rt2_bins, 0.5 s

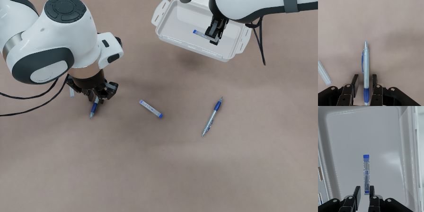R 531 -162 110, -1 -2 -100, 87 -49 0, 19. L 397 160 14, 0 0 -100, -24 -97 -1, 28. Camera 0 -3 799, 43 -1 -90, 0 -100 1

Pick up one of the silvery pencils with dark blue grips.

0 129 128 128 128 128 128 199 128 128 127 128 128 128 173
